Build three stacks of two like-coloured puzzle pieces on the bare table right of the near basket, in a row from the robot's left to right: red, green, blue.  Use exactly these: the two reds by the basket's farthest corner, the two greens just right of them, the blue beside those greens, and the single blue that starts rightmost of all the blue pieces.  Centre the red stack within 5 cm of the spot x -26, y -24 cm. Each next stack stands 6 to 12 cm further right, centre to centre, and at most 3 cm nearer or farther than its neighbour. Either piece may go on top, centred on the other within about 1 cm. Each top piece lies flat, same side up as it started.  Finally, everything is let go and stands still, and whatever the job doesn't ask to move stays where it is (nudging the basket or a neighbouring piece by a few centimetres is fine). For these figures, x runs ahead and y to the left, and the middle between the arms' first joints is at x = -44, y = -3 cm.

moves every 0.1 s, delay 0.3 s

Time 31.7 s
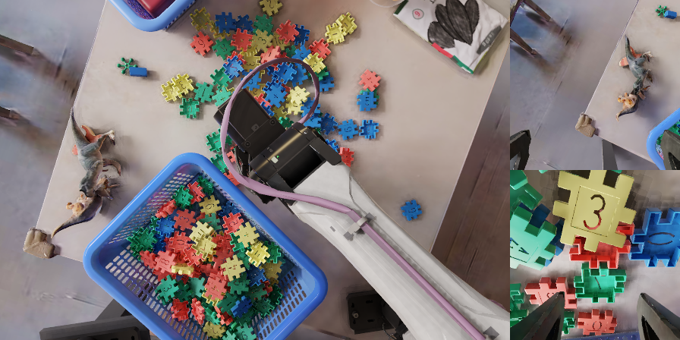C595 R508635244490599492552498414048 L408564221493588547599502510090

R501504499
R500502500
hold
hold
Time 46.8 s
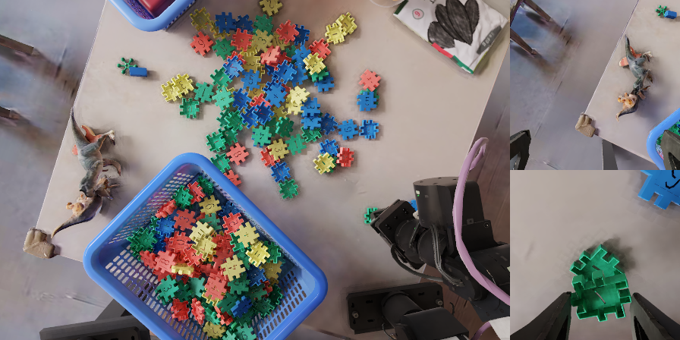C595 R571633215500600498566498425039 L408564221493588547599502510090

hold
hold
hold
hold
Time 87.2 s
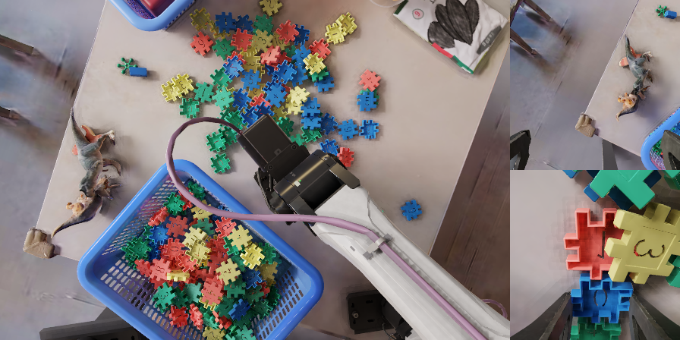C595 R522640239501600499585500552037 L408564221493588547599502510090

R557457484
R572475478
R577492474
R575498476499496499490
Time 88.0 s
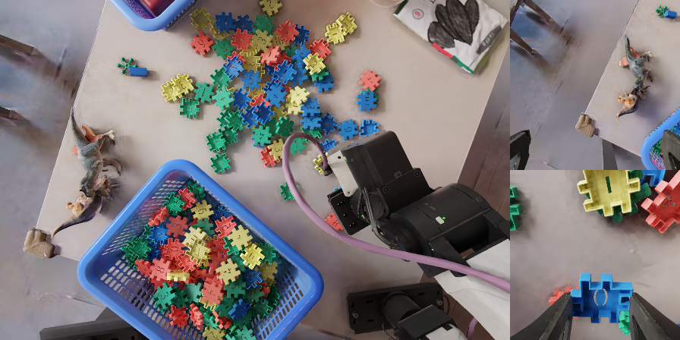C595 R554628228502600496588500548037 L408564221493588547599502510090

R562502486504491501490
R556507488503490500504
R540511493504489500500
R529513498504489500490
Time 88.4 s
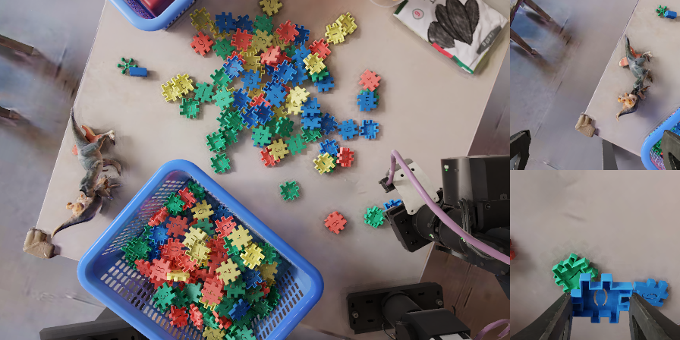C595 R578628221500600496590502545037 L408564221493588547599502510090

R516507504505490499490
R508502507504493499504
R503499507503495499500
R502498505502497499490
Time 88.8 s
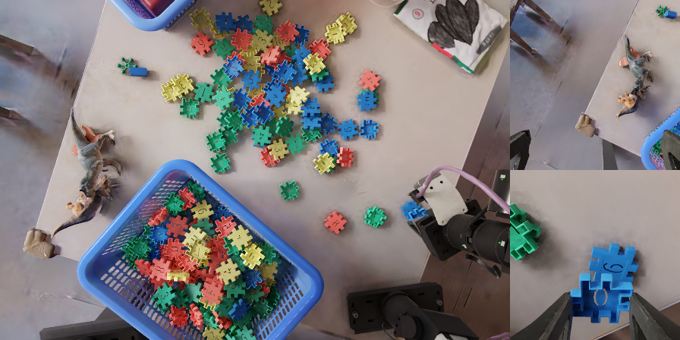C595 R591632216499600496588503548037 L408564221493588547599502510090

R502498504
R502498503
R502498503501499500504
R501498502
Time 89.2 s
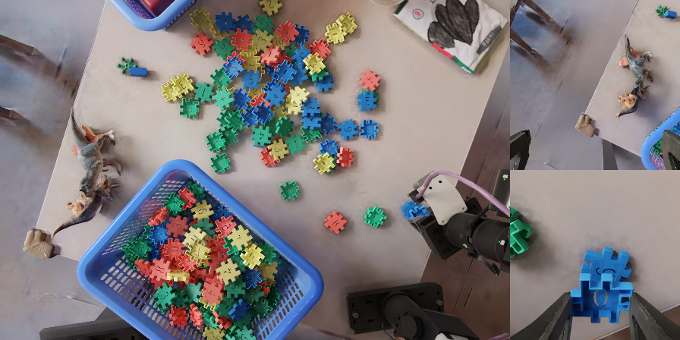C595 R592633217499600498586502552037 L408564221493588547599502510090

R501498502501500500490
R501498502
R501498502
R500498502501500500504
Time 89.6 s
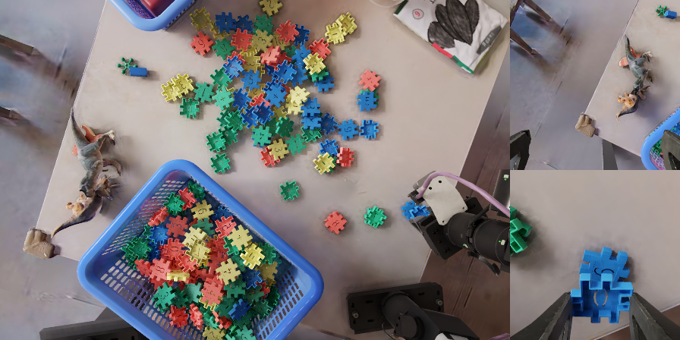C595 R592633217499600498585501553037 L408564221493588547599502510090

R500498502
R500498502501500500490
R500498502
R500498502
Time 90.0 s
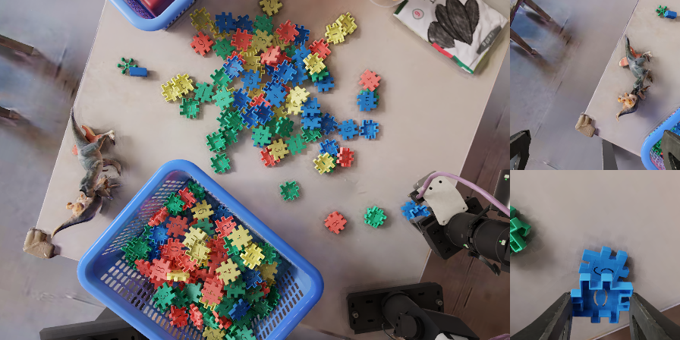C595 R593633217499600498585501553037 L408564221493588547599502510090

R500499501501500500504
hold
R499500500500500500490
hold
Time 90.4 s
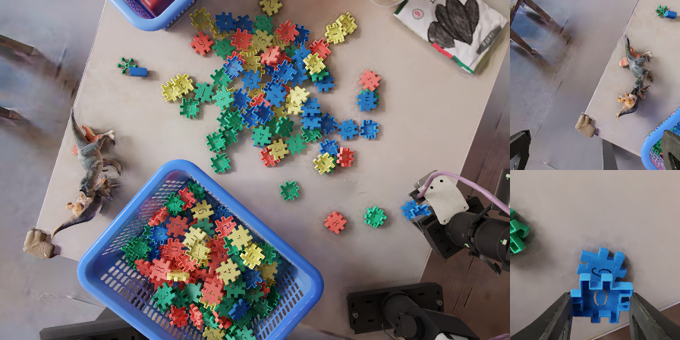C595 R593633217500600499585501553037 L408564221493588547599502510090

hold
R500500499500500500504
R500505501
R499511502500500500490
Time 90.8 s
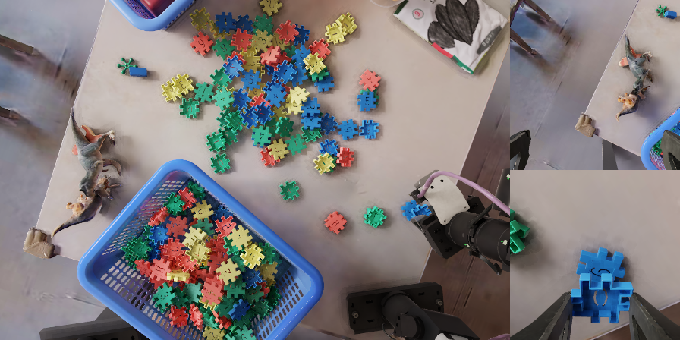C595 R593633217500600499585501553037 L408564221493588547599502510090

R499514502
R499518499
R499517496498501501504
R499515496
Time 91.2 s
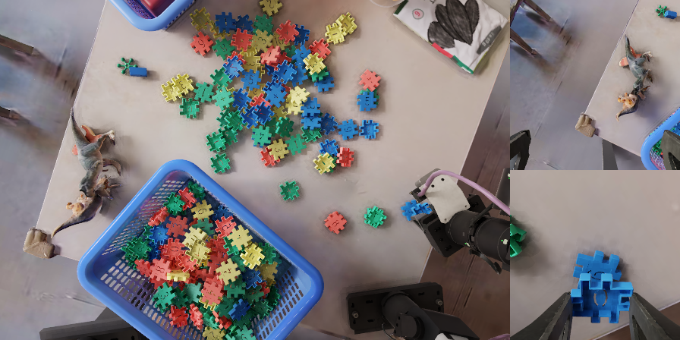C595 R593633219500600501585499553037 L408564221493588547599502510090

R498511497498501501490
R498509496
R497508495
R498507494498501501504
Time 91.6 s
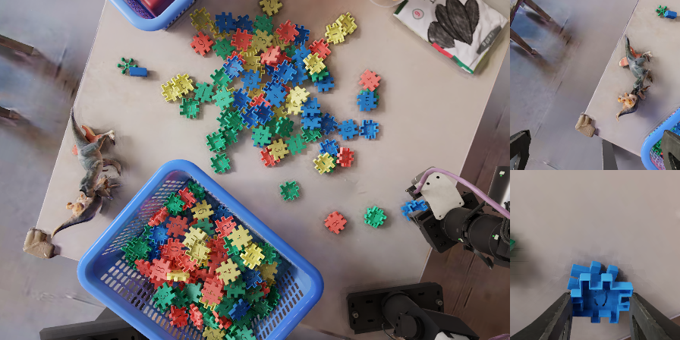C595 R593636219500600501585499553037 L408564221493588547599502510090

R497507494
R497507493497501501490
R498506494
R499504497
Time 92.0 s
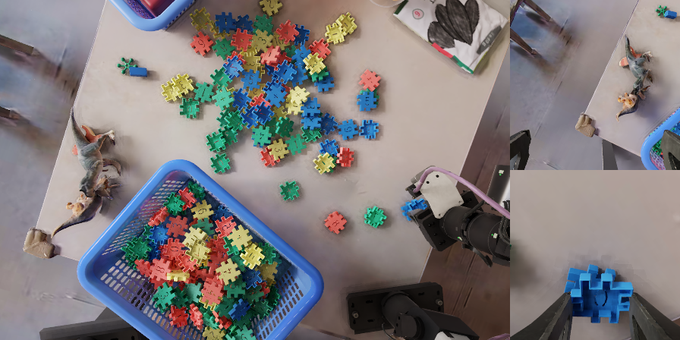C595 R593637220500600502585499553037 L408564221493588547599502510090

R499502499499500500504
hold
R500500499500500500490
hold
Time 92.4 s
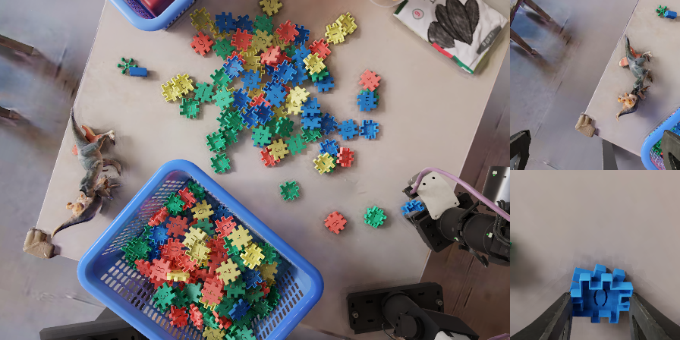C595 R593638218500600499585501552037 L408564221493588547599502510090

R500500499500500500518
R500500500500500500518
R500500500500500500513
hold
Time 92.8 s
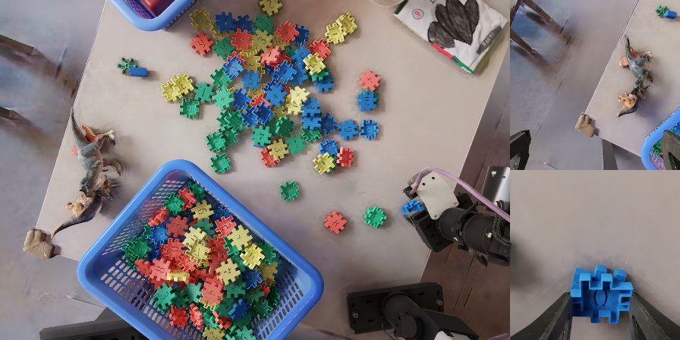C595 R593638218500600499585501552039 L408564221493588547599502510090

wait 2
R500496501
R500492501
R500479501
R500466501502501500500
R496447505507508502500
R490436505511514504500
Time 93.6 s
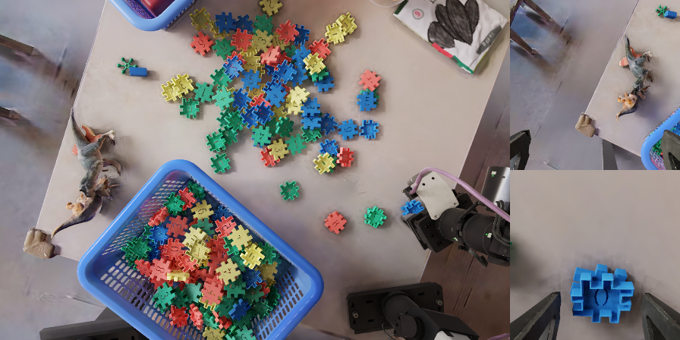C595 R593638217499600498585502552053 L408564221493588547599502510090

R477433506514522507500
R467435507516528509500
R460442508515528510500
R462447510514529511500
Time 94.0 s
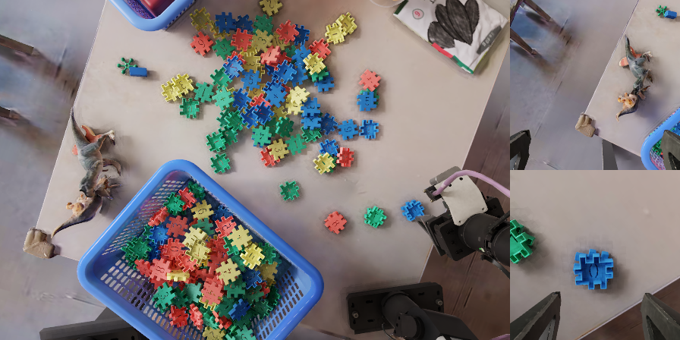C595 R592623221500600510589496545053 L408564221493588547599502510090

R471457510511525509500
R479465510508521506500
R490477507505515503500
R498485505504510501500
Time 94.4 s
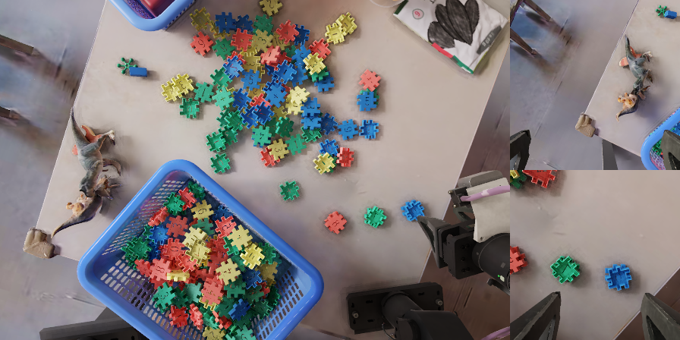C595 R580606225495596527597498525053 L408564221493588547599502510090

R504490504503507500500
R504491504503504499500
R503491505503503499500
R503491505504502498500
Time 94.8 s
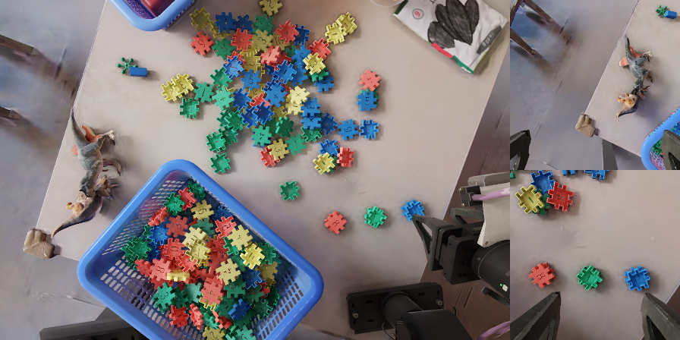C595 R574601226494595530599503513054 L408564221493588547599502510090

R503492505503501498500
R502494503
R501496502
hold
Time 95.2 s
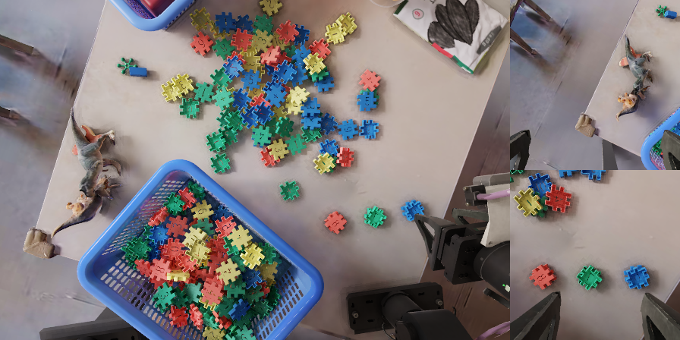C595 R575600226495595531599502510054 L408564221493588547599502510090

hold
hold
hold
hold
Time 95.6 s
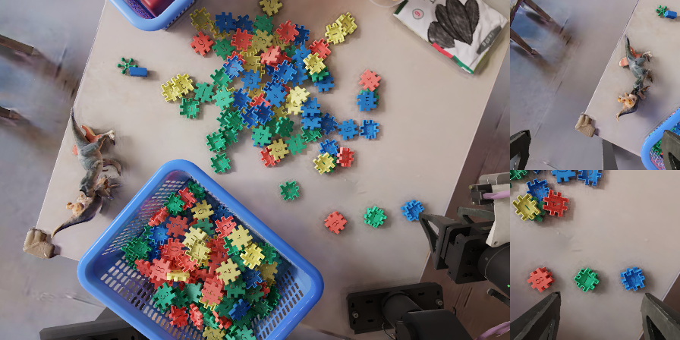C595 R575599227496595532600501510054 L408564221493588547599502510090

hold
hold
hold
hold
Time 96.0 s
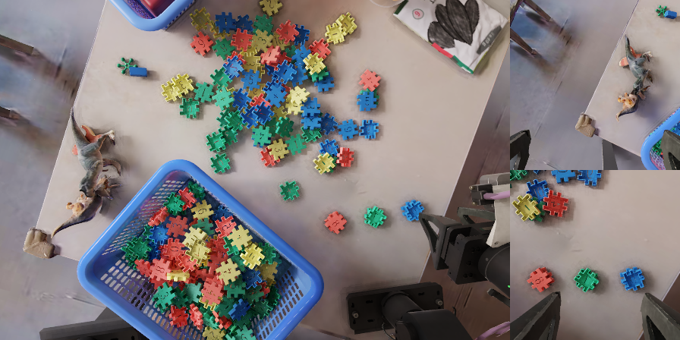C595 R575599227496595532600501510054 L408564221493588547599502510090

hold
hold
hold
hold
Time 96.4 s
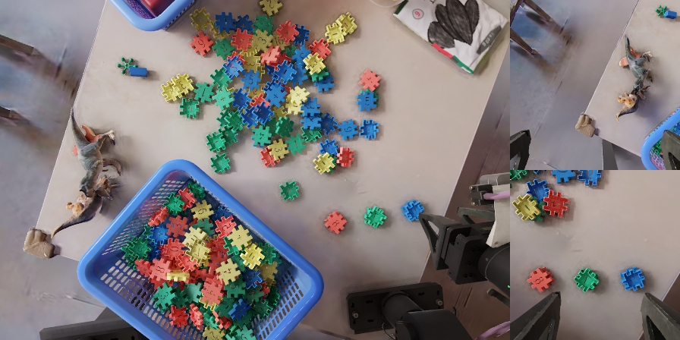C595 R575599227496595532600501510054 L408564221493588547599502510090

done
